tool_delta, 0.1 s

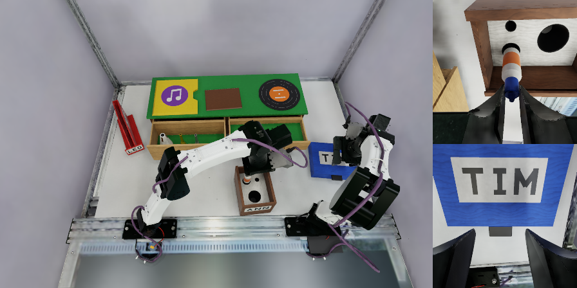R 468 855 401, 3 94 33, 100 0 -9, 62. L 99 800 340, 16 99 3, 11 1 -99, 17. Camera 956, -2 87 50, 100 2 0

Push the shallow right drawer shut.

R500500500500500500501 L502498513499496500483
